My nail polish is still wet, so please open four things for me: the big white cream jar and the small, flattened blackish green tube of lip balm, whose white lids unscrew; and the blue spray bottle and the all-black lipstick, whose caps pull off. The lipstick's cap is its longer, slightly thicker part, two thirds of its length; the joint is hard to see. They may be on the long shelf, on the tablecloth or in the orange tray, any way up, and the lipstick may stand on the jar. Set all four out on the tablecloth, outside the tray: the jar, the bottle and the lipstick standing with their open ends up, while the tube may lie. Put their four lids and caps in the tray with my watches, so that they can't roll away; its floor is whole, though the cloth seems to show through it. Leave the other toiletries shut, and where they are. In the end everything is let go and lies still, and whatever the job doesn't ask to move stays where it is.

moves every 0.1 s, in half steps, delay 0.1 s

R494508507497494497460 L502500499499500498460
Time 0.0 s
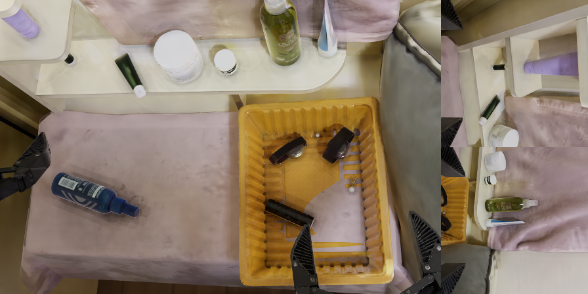C568 R505664286492524597600501508108e511614146 L393668319516559579598501479108e362655201

R490518512492490496460 L504500499501502497460
R480528527486482492460e586524530 L508500499500504496460e469484490
R471538536483474489460e608536545 L509506495498506494460e458478490
R465538543484468487469 L508506497499506492468
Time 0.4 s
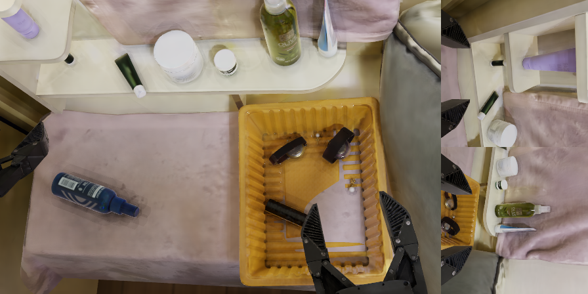C568 R502670289484533593599499517068e519617149 L395667319520558579597498477067e359653200

R469538543483470487480 L513508495500508487478
R471536543483470487490 L517508494499508485489
R470532541484470487500 L514508493500508487500e472478483
R475532535484472487500 L517506494500510487500e471476485
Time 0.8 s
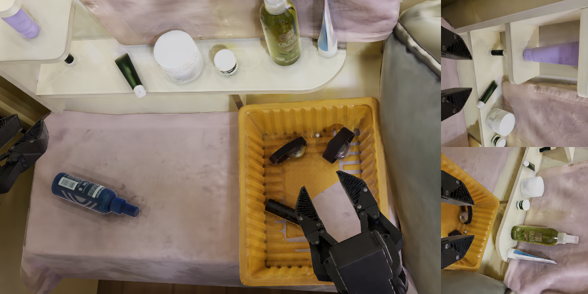C568 R495680296468548582592495539043e535627162 L399667319529555578595490471040e355650197

R474532529483472487500 L516510492498510488500
R475532520483472487500 L515506494499508485500
R478530515483470487500 L517506494499508485500
R481530505481470488500 L515508494500508487500
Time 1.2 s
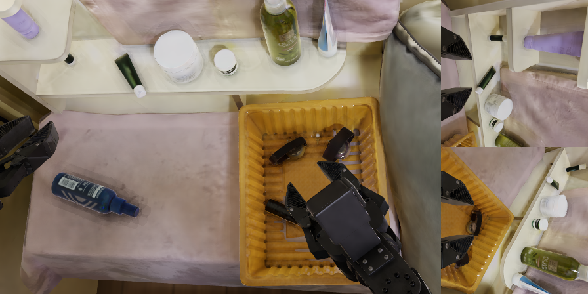C568 R490688300458562566582494557043e546634179 L403668317541551576591480465040e351647194

R486528503483472487500 L518506496500510487500e483486494
R487526494483472487500 L519508493499510485500e483486495
R489526487481470488500 L519508493499510485500
R492524484481472488500 L514508493498508490500
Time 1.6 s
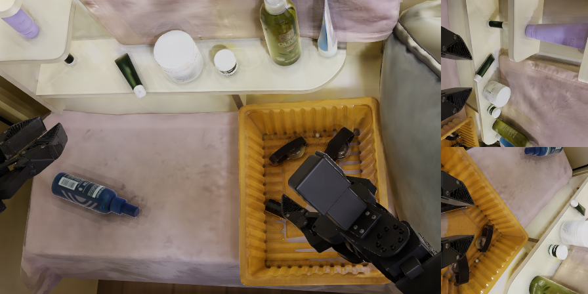C568 R487695298452574547568498574043e555635195 L407668317551546573586471458040e349644193

R494520485485476488500 L511506496499506492500
R494514489488482492500 L509504497500504494500
R497514491491486493500 L506504498
R497512492492488495500 L504502499499502498500
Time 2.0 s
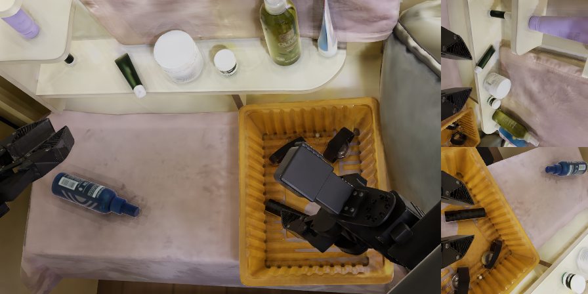C568 R485699295452582531556502583043e560633207 L409669316556543571583466455040e348644193

R497510491492488495500 L504502499
R497510492493490494500 L504502499499502496500
R498508494494492496500 L504500499
R498508494495492498500 L502500499
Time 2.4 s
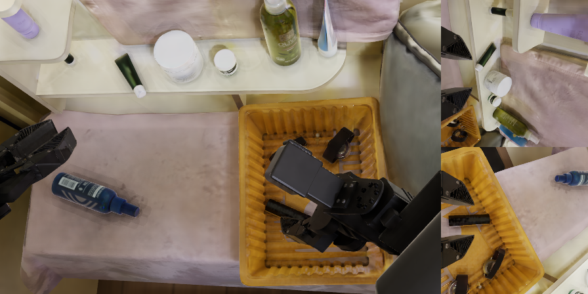C568 R484701293452585522549505587043e561632213 L409669316557543570582465454040e348644193

R500508496494492496500 L504500500501502497500
R500506496497494497500
hold
hold
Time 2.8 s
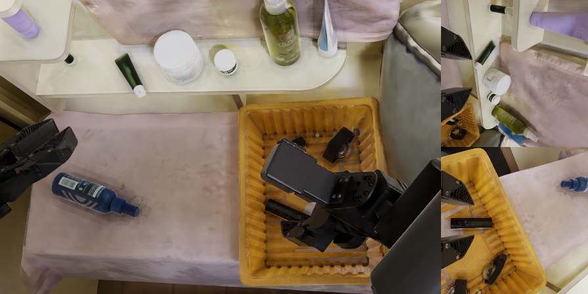C568 R484702292453587518545506589043e561631217 L410669316559542570581464454040e348644193

hold
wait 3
R492512503
R485526506497500499500
R473544508497500497500
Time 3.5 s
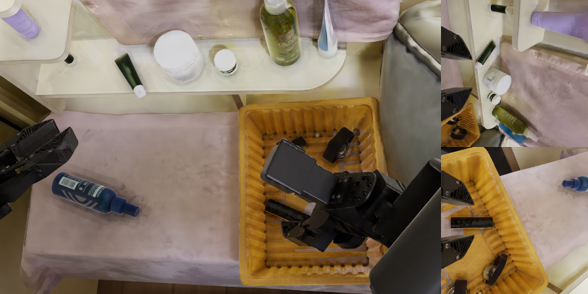C568 R484704292454587517545506589043e561632217 L410669316559542569581464454040e348644193

R466554511
R469546507497498499500
R477534506
R484522508
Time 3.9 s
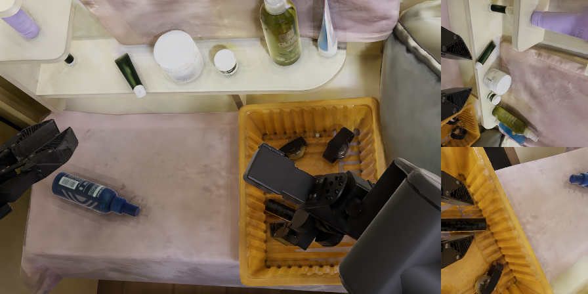C568 R479713293455588516545507589043e556638221 L410669316559542569581464453040e348644193

R486516503
R491512503
R493512505
R495506504499500498465
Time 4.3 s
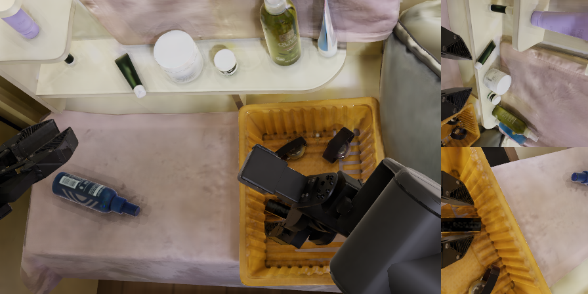C568 R477717294455588515545507589043e554640223 L410669316559542569581464453040e348644193

R496502501499500498465
R496498501500500500474
R496498501501500502486
R498498501501500502486
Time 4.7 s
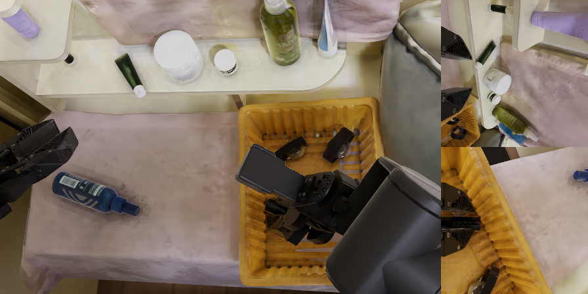C568 R476717294456588515545507589023e553640223 L410669316559542569581464453040e348644193

R500500500500502500486
R500484500 L505502496501502497500
R497466503 L511504494500504494500
R493448522503500514490 L517510489498506488500
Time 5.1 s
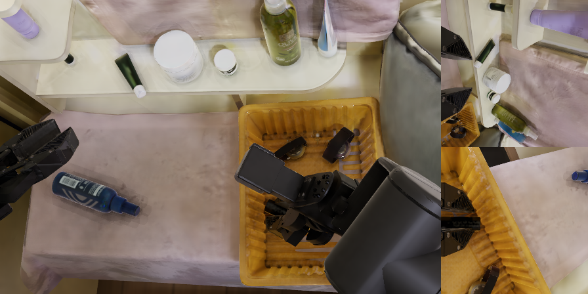C568 R476715294456589515545508589023e553640223 L411669315560541569580463452040e348644192

R490438538504500522490 L524510489499508485500
R500446540503502520490 L524512489499508485500
R496446540504502522490 L526512488499508485500
R494444541503502525490 L527512486500508483500
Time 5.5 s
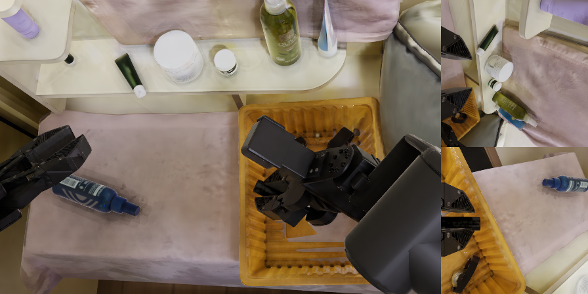C568 R473704300443581516543513589023e555639223 L416671313568534565573455448040e349644192

R496446540504502522490 L525512487500508483500
R485444540505502524490 L527514486498508484500
R473442536504500528490 L529514487500510483500
R477452530502500523490 L526510490501508485500
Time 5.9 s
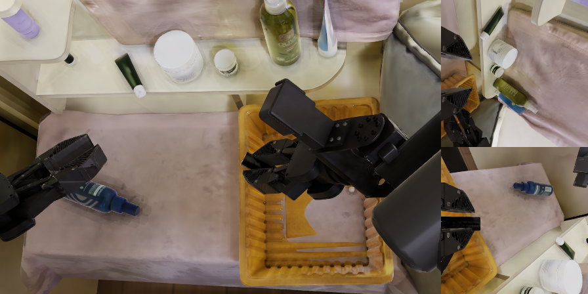C568 R470692307430569517540519590023e555639223 L421673310576526560563447443040e350645191

R468458524502502523490 L526512490499508485500
R453452524504502528490 L529510487499510481500
R458460518503502525490 L526510490500508483500
R453466511502502523490 L524510491499506485500
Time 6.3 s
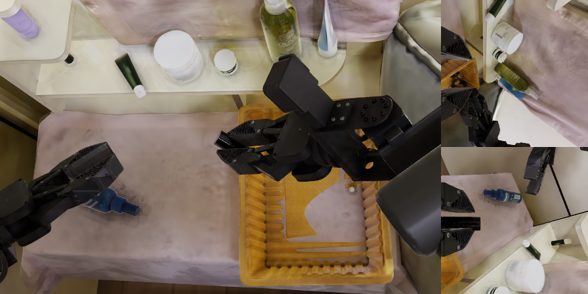C568 R462683312419555519537524590023e551643223 L427675307582516555552440439040e352646192

R441464509503500525490 L526508490501508485500
R438468506503500525490 L526510490501508485500
R446474503501500521490 L521508492500506487500
R455480499500500517490 L518506496498506490500
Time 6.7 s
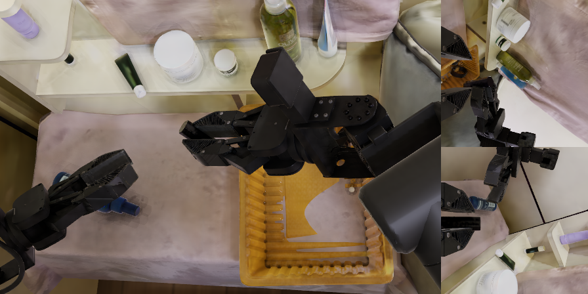C568 R451676313411541520533528590023e545648223 L432677305586507550542435436040e355649194

R464484500501500515490 L512504498500504494500
R471488502500500513490 L510500498500502494500
R477492500499500509490 L508500499500502496500
R480492499500500506490 L506500500500502496500
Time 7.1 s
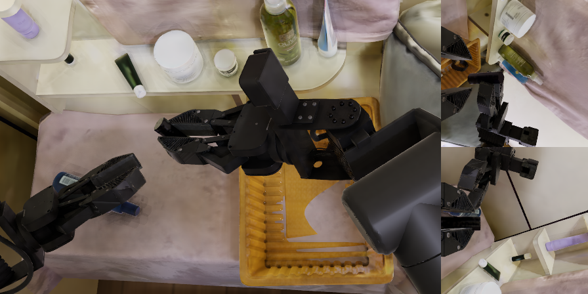C568 R445673314407532520530531590023e540651223 L434678304588503547537433435040e356650195

R487494500 L503498501
R490496502501500504490 L503500501
R490496502500502504490 L504500500501500497500
R487494500500500506490 L506500500
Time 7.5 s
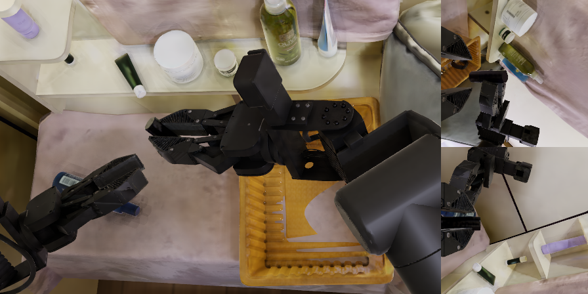C568 R442672314407529520529531591023e539652223 L435679303589502546535433435040e356650196

R485494499 L506500500500502496500
R487496500500500504490 L504498500
R492498501
L501496502
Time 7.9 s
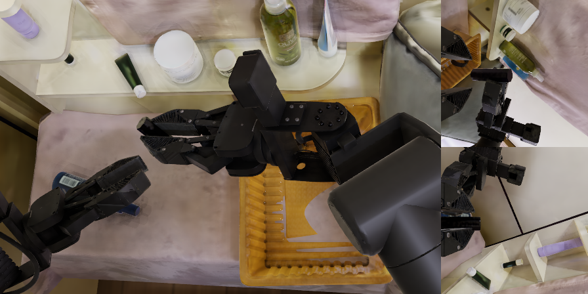C568 R440671314406527520528532591023e537653223 L436679303589500545533432434040e357651196

L501496502
L501498502
hold
hold
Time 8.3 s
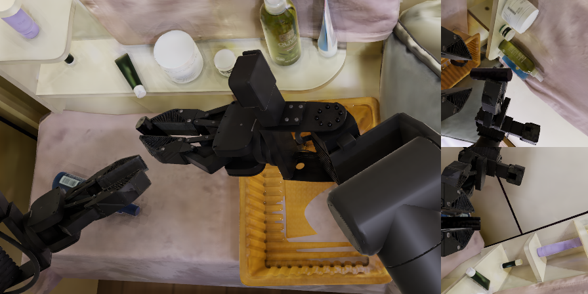C568 R439671314406526520528532590023e537653223 L436679303589500545533432434040e357651196

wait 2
L516500509
L532500518501500502500
L544500522
L546500521501502504500
L536500517
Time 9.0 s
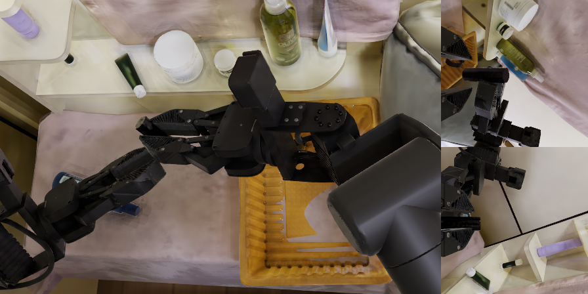C568 R439671314406526520528532590023e537653223 L442679307589501546534433434040e360653199

L523498511
L515502507
L515504505
L510502503500500500467
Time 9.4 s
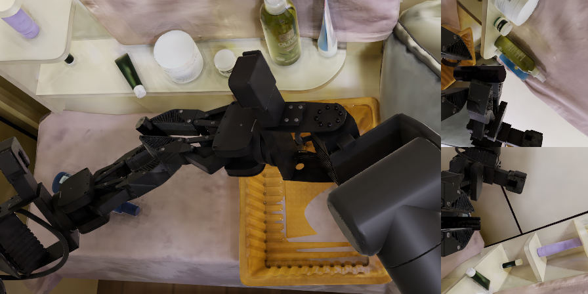C568 R439671314406526520528532590023e537653223 L447678309589501545534433434040e362655202

L504502500500500500467e492498507
L500502500498500501475e489498506
L501502497498502501486
L502502499500502500486
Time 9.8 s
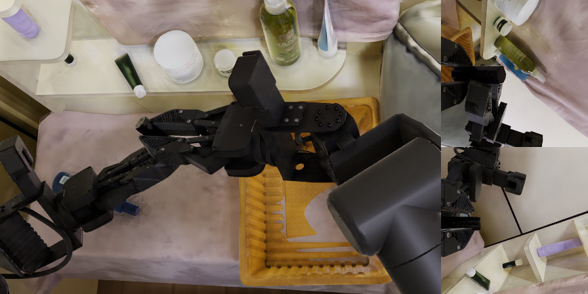C568 R439671314406526520528532590023e537653223 L447679309589501545534433434022e362655203

L502500499500500500486
R490486508
R480474516 L499500498
R473462520
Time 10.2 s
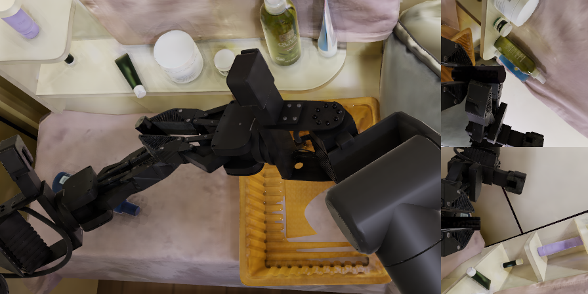C568 R439671314406527520528533590023e536653224 L447679310589501546535433434022e362655203

R473458519 L506504493
R475458518506500504490 L510508488
R485478512 L501502497
R492488507
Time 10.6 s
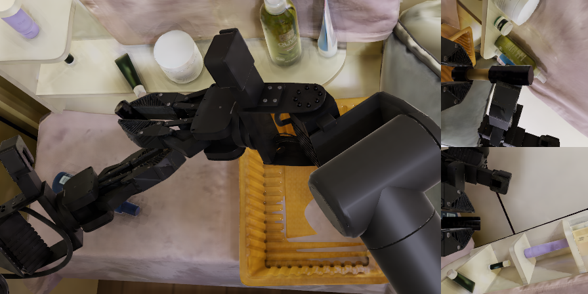C568 R434664318405526520528532591023e533654229 L448679309589501545534433434022e362655203

R492490507 Le489498506
R491490505 Le489496506
R491490505
R492488507
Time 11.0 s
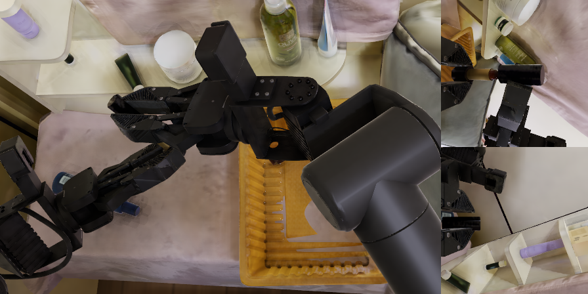C568 R433662319406526520528532591023e532654231 L447679309589501545534433434022e360655203

R492488507
R495492504
R496496501
hold
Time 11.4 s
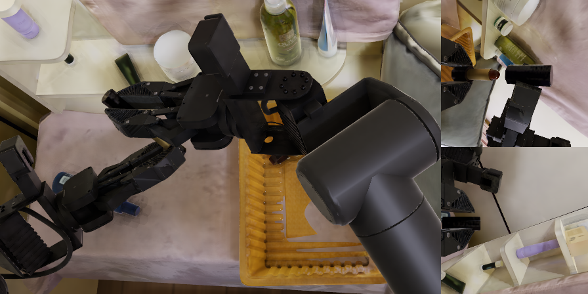C568 R431661320405526520528532591023e531654233 L448679309589501545534433434022e360655204

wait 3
R517504500500502494490 L501510502502498506490
R532510499498506488490 L502520506506496511490
R554518502498510484490 L503530508507494514490
R567524497497512480490 L502538510506490517490
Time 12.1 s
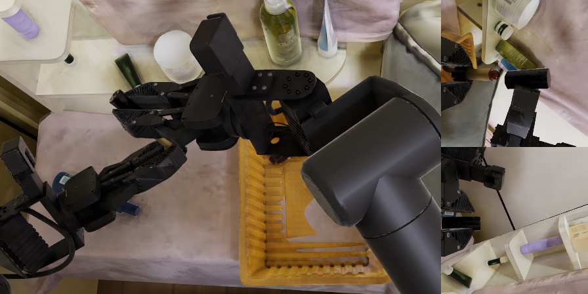C568 R435662320408531522532531590023e534653232 L447682310588505547539437433022e361655203

R573528496498514477490 L503540509507490519490
R570530493499512479490 L503540508509490518490
R566538488498512482490 L503538509509490518490
R566542488497512480490 L503540509506490517490
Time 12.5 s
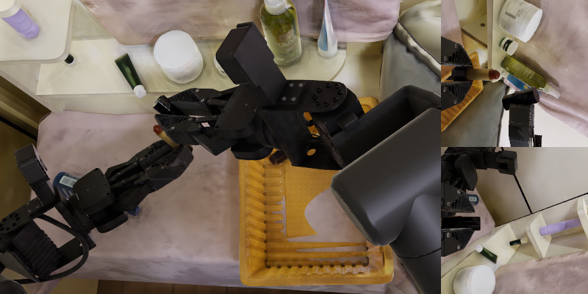C568 R448667319415544530544527586023e540650227 L447690313583514554553448433022e363656202

R560548484498512482490 L503536509508490516490e501502504
R557550481498510482490 L502536512509490518490e500502506
R553554476496510484490 L502536512509492520490
R551554477498510484490 L504532516509492518490
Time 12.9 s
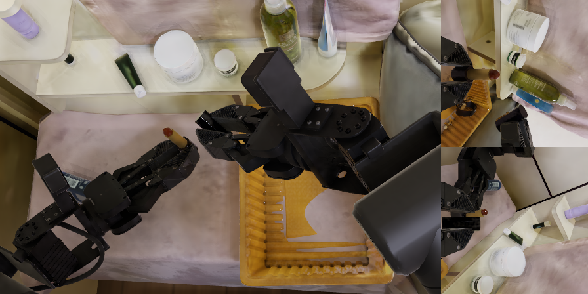C568 R460677316424555535554522582023e545648220 L447697316576521562564460434022e364656203

R548558474498508484490 L504530518509490518490
R545560473497508486490 L502528518509490518490
R543560473497508486490 L502526518509490518490e501504515
R543562471497508486490 L501524521509490518490e497504520
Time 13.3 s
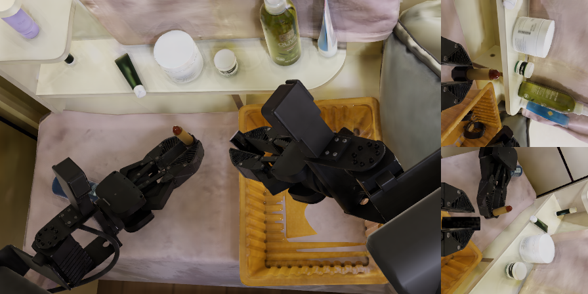C568 R469688311433563539561516578023e548645212 L447704320568527569574474438022e367657204

R541560472497508486490 L503524520509492520490
R540564470498508488490 L501524521507492519490
R537560474498506488490 L503520520508492516490
R533554473496506489490 L502518518507494514490
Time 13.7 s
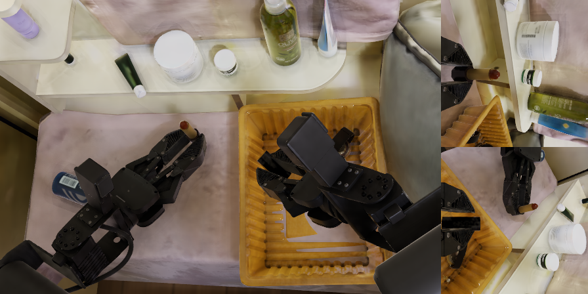C568 R477700307441569542566511574023e549643205 L446709324558531575581489442022e368659207

R523540481497504492490 L502514512504494511490e497504520
R514536486 L502512510503496508490e491502521
R510534492 L502514506503498508490
R506530493499502498490 L502514506502498506490
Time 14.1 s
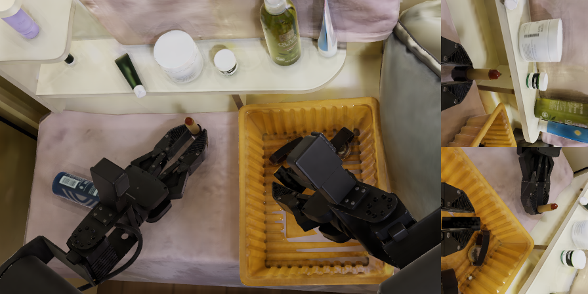C568 R481707304445572543568509572023e550642202 L446712327553533578583497445022e368659210

R504524494 L504510505503498503490
R502518495 L502508506
R503514497 L501506502501498502490e488500515
R501514497 L501508502e487498516
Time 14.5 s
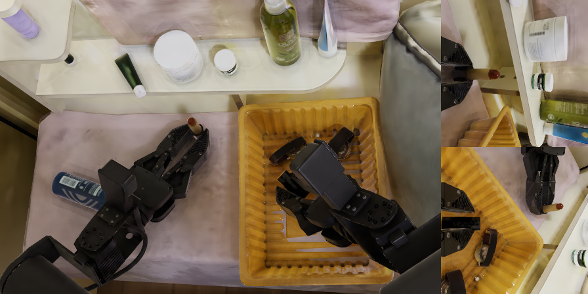C568 R482711303446572543569508572023e549643201 L446714328551533580584499446022e369660211

R501516497 L503510501
R499516498 L502512499
R500510500 L502508499
R500504500 L504502499
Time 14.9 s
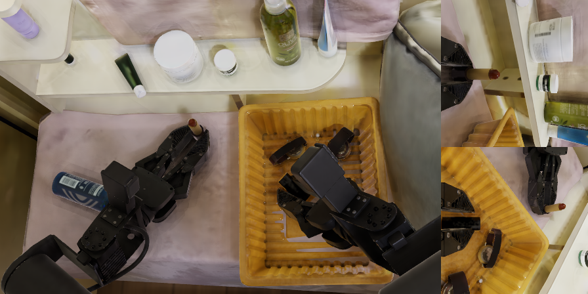C568 R482714303446572543569509572023e549643201 L446716328550533580585500447022e368660213

hold
hold
hold
R500502500499500498514 L502502499500502500520
R500502500499500498513 L502502499500502500520
